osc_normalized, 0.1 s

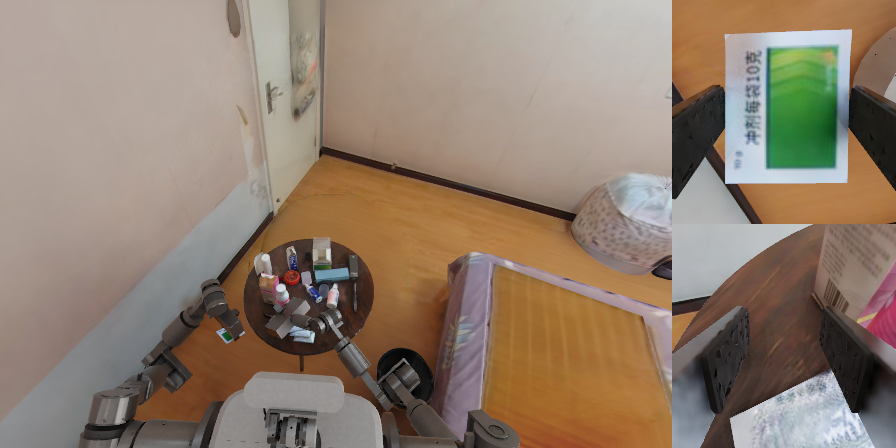R 546 211 617, 45 68 -58, 83 -56 -1, 40. L 434 340 650, 0 0 -100, -63 -78 0, 68. Camera -114 -56 1858, 69 1 -72, 5 -100 3

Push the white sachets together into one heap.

[0.012, -0.009, -0.050, 0.002, 0.002, -0.002, 0.15, 0.000, 0.000, 0.000, 0.000, 0.000, 0.000, -0.37]
